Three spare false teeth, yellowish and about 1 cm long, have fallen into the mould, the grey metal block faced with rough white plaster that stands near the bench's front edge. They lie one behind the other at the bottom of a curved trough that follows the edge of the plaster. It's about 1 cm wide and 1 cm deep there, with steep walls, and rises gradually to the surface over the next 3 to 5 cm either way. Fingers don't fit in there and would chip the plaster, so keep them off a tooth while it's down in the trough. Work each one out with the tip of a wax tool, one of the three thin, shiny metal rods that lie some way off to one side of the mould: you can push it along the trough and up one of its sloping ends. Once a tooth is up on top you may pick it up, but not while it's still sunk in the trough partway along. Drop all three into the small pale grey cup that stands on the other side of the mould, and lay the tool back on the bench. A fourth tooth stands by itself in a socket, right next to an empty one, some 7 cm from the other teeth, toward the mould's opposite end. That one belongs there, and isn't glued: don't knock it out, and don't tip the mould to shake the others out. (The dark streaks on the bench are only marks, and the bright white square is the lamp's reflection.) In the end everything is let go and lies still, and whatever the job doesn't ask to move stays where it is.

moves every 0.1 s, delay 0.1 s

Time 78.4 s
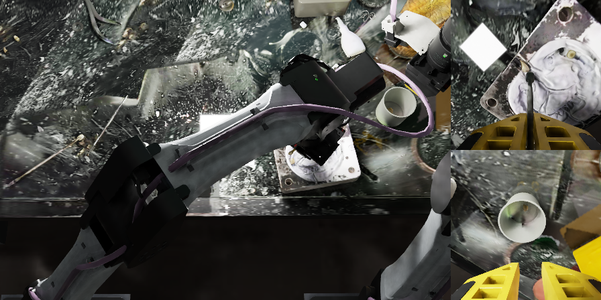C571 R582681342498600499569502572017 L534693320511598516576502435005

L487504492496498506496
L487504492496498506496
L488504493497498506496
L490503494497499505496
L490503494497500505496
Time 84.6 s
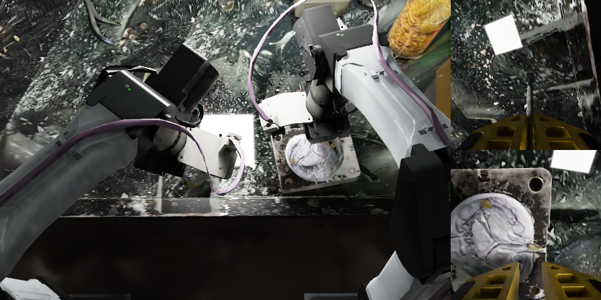C571 R540694327500600496481504598017 L482681314511598515471518406005

R498494500
R499494500
R499495500
R500497500
hold
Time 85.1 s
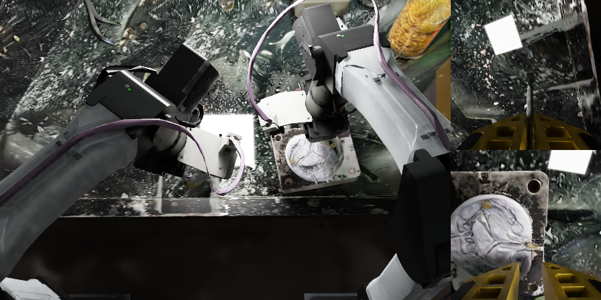C571 R539693327500600498481502598017 L482681314511598515471518406005

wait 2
R500507500495500499500
R501512501492501499500
R501515502490501499500
R501515502490501499500
R500512501493501499500
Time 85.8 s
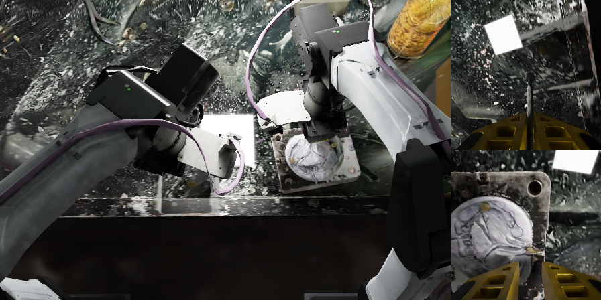C571 R539695327501600493481507598017 L482681314511598515471518406005

R501510500494501500500
R501511500495501500500
R501512501495501500500
R501513501495501500500
R501510502496501500500
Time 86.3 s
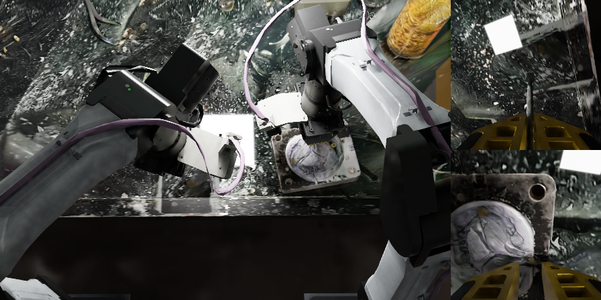C571 R539698327502599489481511598017 L482681314511598515471518406005

R501508503
R501506503
R501505503
R501505503
R501505503
R500504503
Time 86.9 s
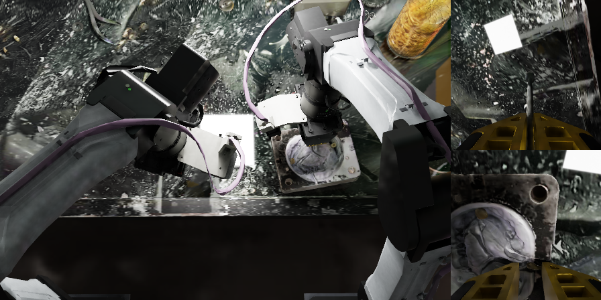C571 R539700327502599487481513597017 L482681314511598515471517406005

R500502502
hold
hold
hold
R500501499
R500502499
R500502499
R500502499
R500502499
R500502499
R500502499
R500502499
R500502499
hold
hold
R500502499
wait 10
R500501499500500500495
R500501499500500500495
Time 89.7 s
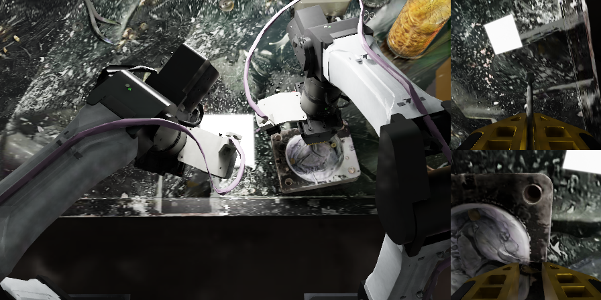C571 R539701328502599486482514597017 L482681314511598515471518406005

R501501499500500500495
R501501498499500500495
R501501497499500500495
R501501496498500499495
R501501495498500499495
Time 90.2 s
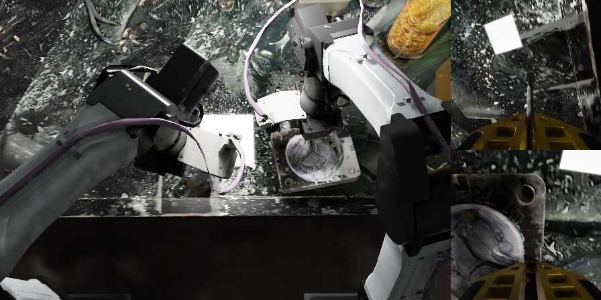C571 R539701329501599488482512598007 L482681314511598515471518406005

R501501495498500499495
R502501495
R503502495
R503502495
R502502494
R502502494497500499508
R502502494
R502502494
R502502494
R502502494
R502502495
R502502494
R502502494
R502492495499500499524
R502482495500500499524
